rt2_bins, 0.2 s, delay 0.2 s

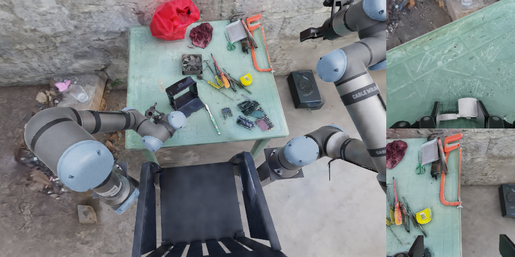R 381 -483 425, 50 3 -87, 1 -100 -3, 88. L 250 217 20, 30 49 -82, 85 -52 0, 46. Camera -224 21 1094, 38 -2 -92, -9 -100 -2

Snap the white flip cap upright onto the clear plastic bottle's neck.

0 128 128 128 128 128 128 0 131 127 136 123 131 129 239
